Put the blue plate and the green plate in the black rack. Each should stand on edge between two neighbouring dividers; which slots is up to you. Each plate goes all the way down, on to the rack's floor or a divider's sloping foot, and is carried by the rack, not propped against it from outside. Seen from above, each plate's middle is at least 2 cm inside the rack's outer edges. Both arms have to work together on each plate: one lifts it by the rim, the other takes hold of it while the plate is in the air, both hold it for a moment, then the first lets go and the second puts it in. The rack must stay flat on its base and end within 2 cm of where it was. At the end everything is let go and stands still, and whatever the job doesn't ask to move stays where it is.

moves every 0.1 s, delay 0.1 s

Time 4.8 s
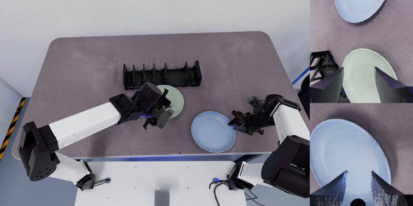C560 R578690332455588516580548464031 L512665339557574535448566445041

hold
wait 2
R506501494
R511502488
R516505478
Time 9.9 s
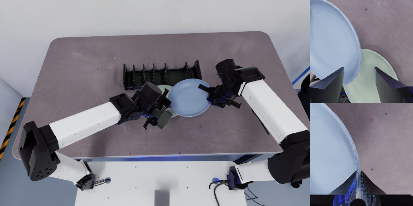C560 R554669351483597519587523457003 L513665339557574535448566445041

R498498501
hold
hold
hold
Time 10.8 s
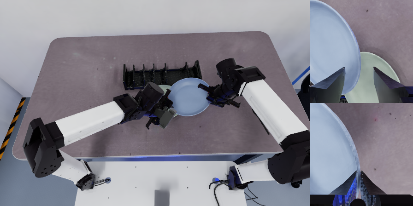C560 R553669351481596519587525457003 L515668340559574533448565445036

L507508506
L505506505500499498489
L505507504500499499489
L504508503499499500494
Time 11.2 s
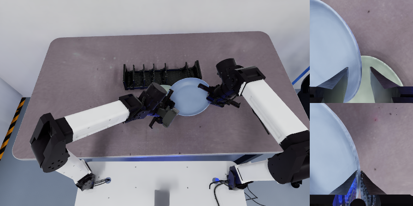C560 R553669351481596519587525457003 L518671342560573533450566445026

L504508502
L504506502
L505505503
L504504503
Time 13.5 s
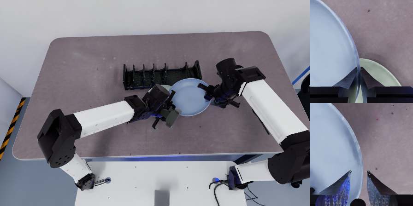C560 R553669351480596519587526458021 L521676344560573532451565443004

R502501500
R502501500
R504492498501501501506
R506483496502501504506
R512474496503500509507 L499498501499499499498
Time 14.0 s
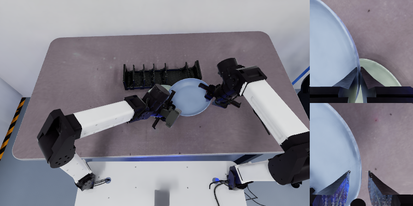C560 R554667351480596521586527457025 L521676344560573532451565443004

R517471496503499512500 L499497502498498498498
R519471495503498513500 L499496502497497498498
R516476496503497512500 L498493503492493495498
R515480497503497511500 L497489505489489492498
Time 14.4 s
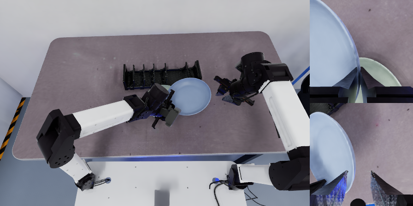C560 R561656351467591527580541457030 L520675344560574532453564440004

R507489497501497507500 L497486508487486490498
R500496497500498503500 L497486508486486489498
R497500498 L497485509485485489498
R498500499 L498485509485485489498
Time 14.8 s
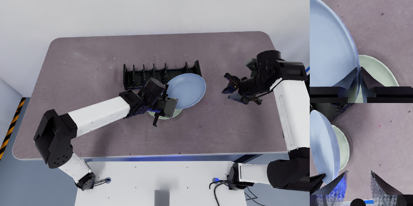C560 R564652350461588528578548459030 L517670349563571531474557422004

R498500499 L498483510486486489498
R498500499 L497483510486486490498
R498500499 L497482512485486490498
L498482512485486490498
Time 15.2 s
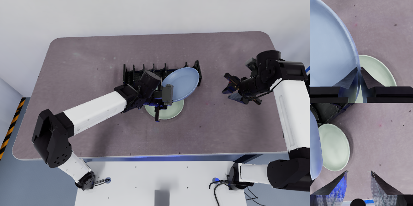C560 R564652350461588528578548459030 L515665353565569531493546411004

L498483513485485490498
L497485513485485490498
L496484516485485490498
L496482517486486490498
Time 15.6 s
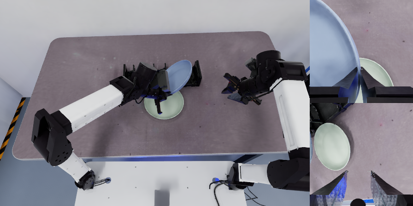C560 R564652350460587528578548459030 L513658360568566532519526405004

L496483518486486490498
L495484519486486490498
L493486521485486490498
L492486523485486490498
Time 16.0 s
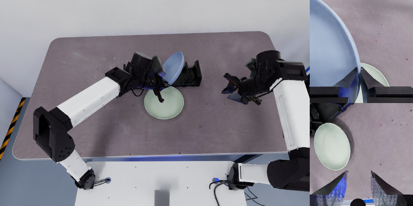C560 R564652350460587528578548459030 L509653368570564533538506408004

L491486524485486490498
L490486525486486490498
L489487526486486490498
L489487527486486490498
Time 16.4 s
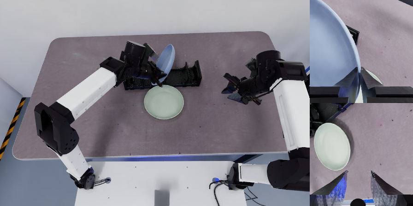C560 R564652350460587528578548459030 L505649377571561535553488416004

L490488525487487491498
L491490522488489492498
L492492518490491493498
L495497510494495496498
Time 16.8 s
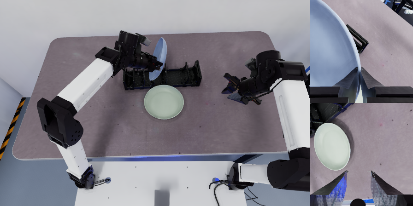C560 R564652350460587528578548459030 L500645386571559538563469429004

L497497508496496497498
L497496510496496497498
L495496511496495497498
L496497510496496497498
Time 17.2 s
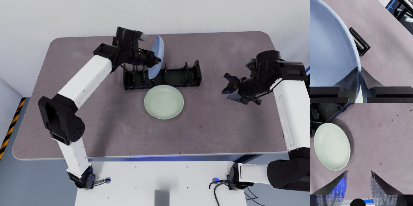C560 R564652350460587528578548459030 L498644389571559538566463435004

L497498508497497497498
L497498508497497498498
L497497509497497498498
L497497508497497498498
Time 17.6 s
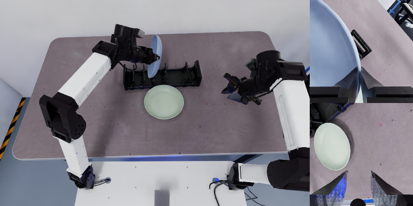C560 R564652350460587528578548459030 L497643392571558539568458440004

L498500505
L499501503
L500501502
L500500502
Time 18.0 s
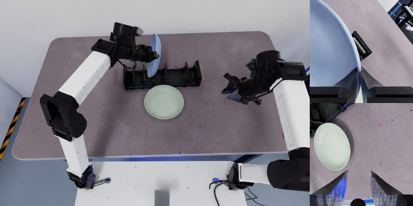C560 R564652350460587528578548459030 L496643393571558539568456442004

L500501502
L500500502
hold
hold
hold
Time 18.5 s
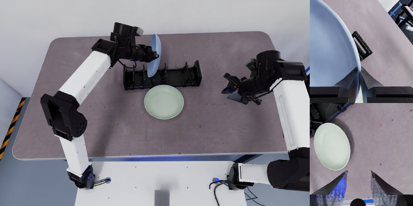C560 R564652350460587528578548459030 L496643393571559539568455442004

hold
L498506500
L497512499501499500498
L494525498
L493528498502498500498
L494519500
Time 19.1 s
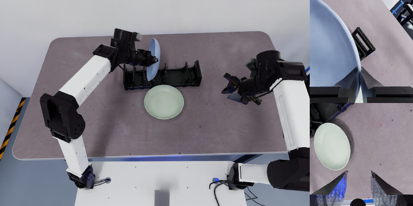C560 R564652350460587528578548459030 L495651392571559539569455443004

L496514501
L496513501
L496516501
L496514500
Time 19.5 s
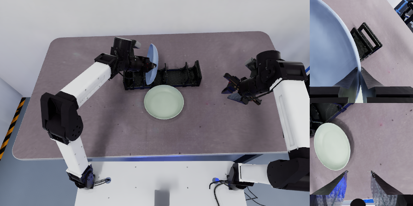C560 R564652350460587528578548459030 L493658392570558541569455443004

L498509500
L500507500501501502498
L501507499501501503498
L502509499501500504498
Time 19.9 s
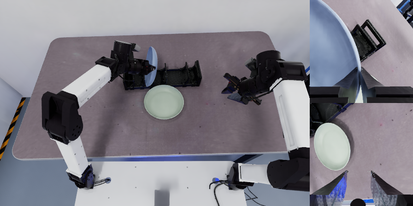C560 R564652350460587528578548459030 L492661393570558541570456443004

L502510499501500505498
L502511499501500506498
L501511499500500506498
L500507498500500504498
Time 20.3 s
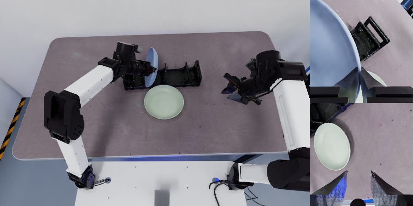C560 R564652350460587528578548459030 L493664392567562541572460443004

L499503499
L499502500
L499502499
L499502499
L499502499
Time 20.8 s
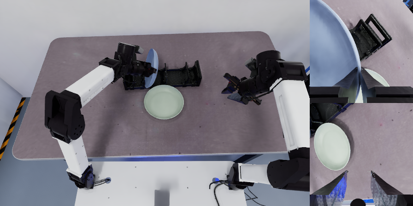C560 R564652350460587528578548459030 L493665392566562541572461443004

hold
hold
hold
hold
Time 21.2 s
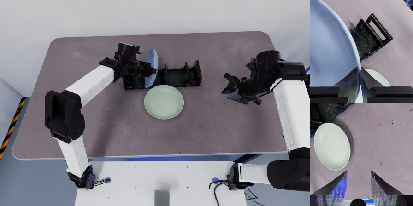C560 R564652350460587528578548459030 L493665392566563542572462442004

hold
hold
L500501500499500500520
L500500500499500500520
L500500500499500500513
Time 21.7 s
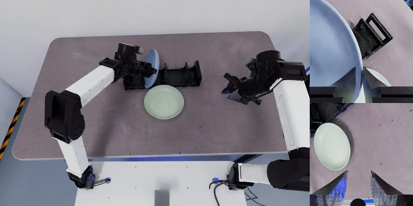C560 R564652350460587528578548459030 L493665392566563541572462442015

hold
hold
hold
hold
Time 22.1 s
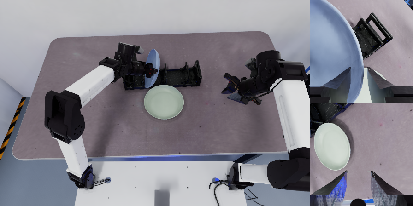C560 R564652350460587528578548459030 L493665392566563541572462442022

L495497497
L489492494
L483486487502502501505
L481484480504505502505
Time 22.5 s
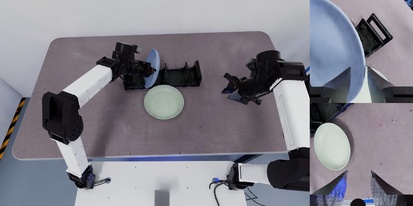C560 R564652350460587528578548459030 L490663391565563542573462443023

R498502501 L487492477508510505505
R496505501 L494499476511513508500
R492509503500499500500 L498504475512515510500
R490512505 L499504475513516510500
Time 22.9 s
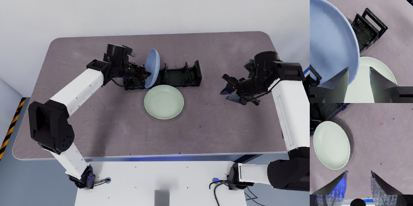C560 R562654350459588526578548460030 L486659382566564540567475430028

R489514506500500500500 L498504476513516510500
R489515506500500500500 L498504476514516510500
R489515506500500500500 L499504476514516510506
R489514506500500499500 L499504476514516510506
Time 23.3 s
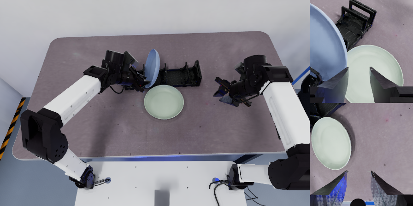C560 R557660351458587525578548461030 L486659375566565538555493417029

R489514507500500499500 L498504476513516510505
R490515507500500500500 L498504476513516510500
R490515506 L498504476513516510500
R489514506500500500500 L498505476514515510500
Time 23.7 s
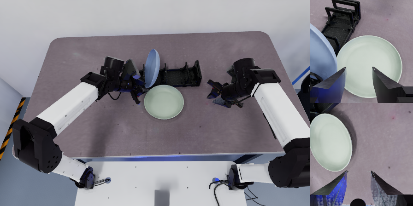C560 R552666352457588523579548462030 L486659366566566536537513408035

R488514507 L498505475514515510500
R489515507499500499500 L498504476513516510500
R489515507 L498504476513516510500
R489515506500500500500 L498505476513515510500
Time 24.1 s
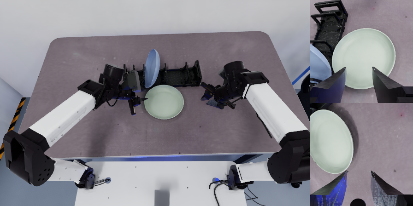C560 R547672354457588520580548463030 L487659357564568535516533407035

R489515506 L498505475513515510500
R489514507500500500500 L497504476513515510500
R488514507 L497505476513516510500
R489515506500500500500 L497505476513516511500
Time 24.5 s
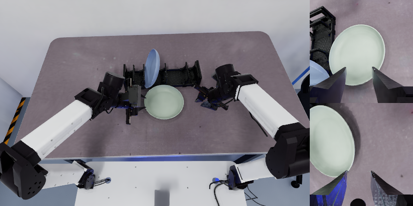C560 R542678355456588519580548463030 L487660347562570535494549413035

R489515506 L497505475512515511500
R489515507500500500500 L497505475512515510500
R489514507 L497506477511514509500
R491512506500500499500 L497505481510512508500
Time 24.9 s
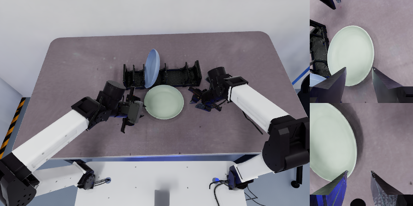C560 R537684356455588517580548464030 L487661337560572535471560426035

R493509505 L498504484508510507500
R497505504 L498503490504506504500
R498504504 L498504491503505503500
R497506503500501500500 L498504490503505503500
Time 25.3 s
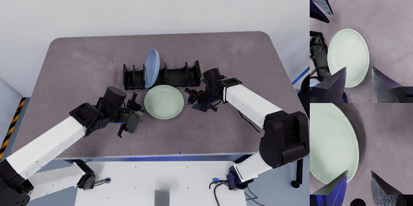C560 R534687357455588517580547464030 L487662332559573535459565436035

R497507503 L499503489504506504500
R497506503 L498503490504506504500
R496505504 L498503490504506504500
R496505503 L498503490503505503500
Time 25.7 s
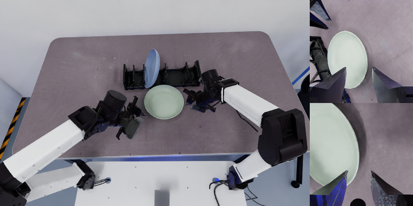C560 R533690358455588516580548464030 L487662329558573536451566443035

R499503503 L499503493501503502500
R501501502 L499503496
R501501502 L499502497
R501501502 L499501497
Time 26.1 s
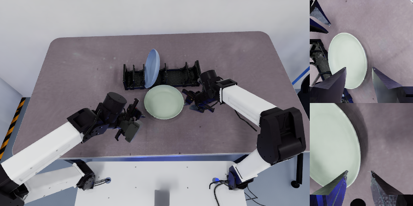C560 R532690358455588516580548464030 L487662327558573536450567445035

R501500502 L499501497
L500501498
L500501498
hold
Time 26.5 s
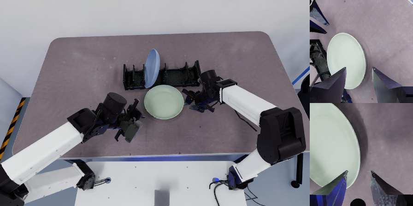C560 R532690358455588517580547464030 L487663327558574535449566445035

hold
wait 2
R498504503
R497509505
R494514506
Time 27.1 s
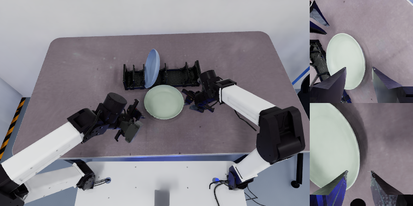C560 R532691359456588516580547464030 L487663327558574535449566445035

R493515506
R494514506
R496509504
R496507503
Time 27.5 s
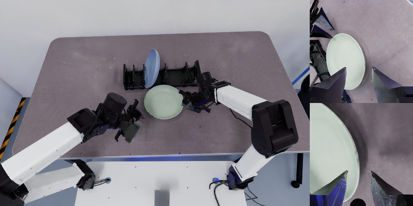C560 R530697361456588516580547464030 L487663327558574535449566445035

R496507502
R497508501
R497508501
R497507501
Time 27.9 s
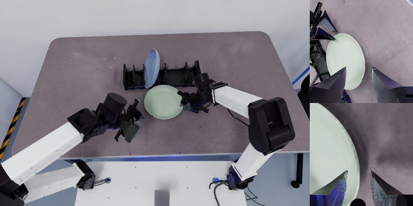C560 R529699362456588517580547464030 L487663327558574535449566445035

R496507502
R497505501
R499503500499500500470
R500501500499500500470
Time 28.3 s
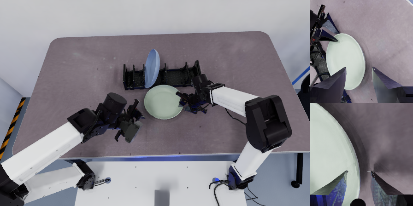C560 R527702362456588517580547464016 L487663327558574535449566445035

R500501500499500500484
hold
hold
hold
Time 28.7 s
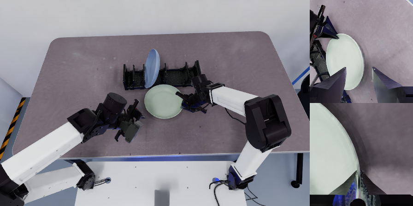C560 R527702362456588516580547464003 L487663327558574535449566445035

hold
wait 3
R501495493
R501489486500500499497
R500476472500500497497
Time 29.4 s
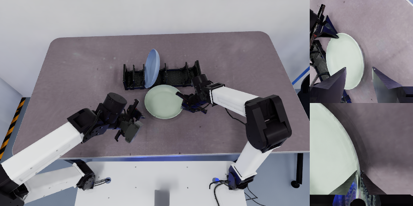C560 R528701361457589516581546463003 L487663327558574535449566445035

R497465464501500497497
R497456465501502494497
R498454469501504490497
R499451473501505487497
